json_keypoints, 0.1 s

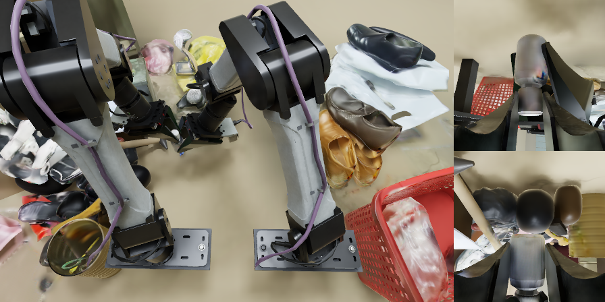R 278 143 141, -21 52 -83, -93 -37 0, 33. L 276 153 190, -9 -33 -94, 99 -16 -3, 23. Camera -85 3 743, 49 2 -87, 1 -100 -1
{"right": {"points": [303.5, 80.4, 240.5, 303.0, 152.3, 140.8, 253.9, 132.8, 141.0]}, "left": {"points": [286.6, 193.2, 302.4, 297.2, 150.0, 188.9, 255.0, 156.9, 190.3]}}

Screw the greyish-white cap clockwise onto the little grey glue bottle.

{"right": {"points": [304.8, 80.7, 246.2, 288.5, 148.6, 148.2, 270.0, 141.1, 148.1]}, "left": {"points": [295.8, 187.3, 296.9, 287.2, 150.4, 182.6, 269.3, 159.2, 182.8]}}
